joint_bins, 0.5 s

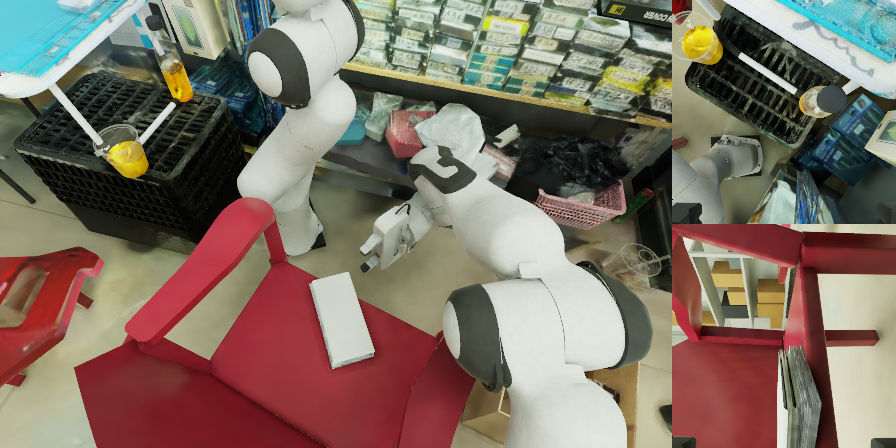R joints -25 32 -11 -102 61 63 -9, 59 113 276, -98 -19 -8, 8 0 -100, 78. L joints -140 -31 -6 -93 -4 61 -10, -86 685 701, 1 -2 -100, 24 97 -1, 78. Camera -191 -177 997, 28 47 -84, 87 -50 1

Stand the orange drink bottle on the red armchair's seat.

133 141 140 140 115 113 122 255 114 109 132 76 145 188 173 255
